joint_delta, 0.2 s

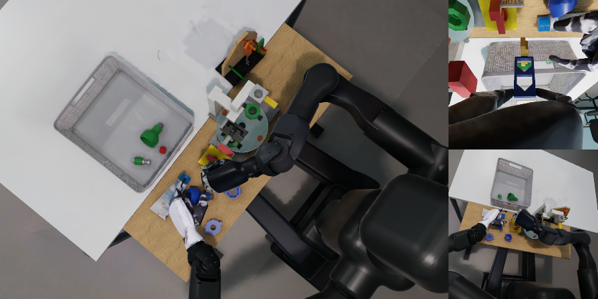R joints -79 -16 66 -15 -63 3 47, 431 114 214, 59 5 -80, -1 100 5, 26, tips -30 95 160, -34 141 176, -32 94 110, -52 98 108, -68 101 103. L joints -47 67 -71 -21 -46 9 31, 433 175 128, 7 -89 -45, 100 5 5, 56, tips -7 103 161, -6 180 165, 9 105 109, 27 109 111, 48 115 108. Camera 356 140 1351, 6 -8 -99, -81 -59 0

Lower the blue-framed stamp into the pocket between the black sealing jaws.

R461466464468552490531474 L499498499498497502502505t500501500i500500500l500500500
